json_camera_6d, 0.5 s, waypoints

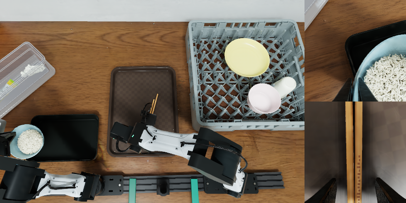R -28 143 895, 6 8 99, 97 23 -8, 40. L -496 117 772, 21 -36 91, 96 26 -12, 6. Camera 907, 0 -35 -94
{"right": {"position": [-0.028, 0.143, 0.895], "rotation": [0.235, -0.970, 0.059, 0.970, 0.230, -0.081], "gripper": 0.040}, "left": {"position": [-0.496, 0.117, 0.772], "rotation": [0.191, -0.899, -0.395, 0.958, 0.257, -0.123], "gripper": 0.006}}

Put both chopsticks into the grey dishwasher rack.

{"right": {"position": [-0.030, 0.143, 0.897], "rotation": [0.235, -0.970, 0.060, 0.970, 0.229, -0.086], "gripper": 0.036}, "left": {"position": [-0.464, 0.109, 0.772], "rotation": [0.405, -0.912, 0.058, 0.876, 0.406, 0.262], "gripper": 0.000}}
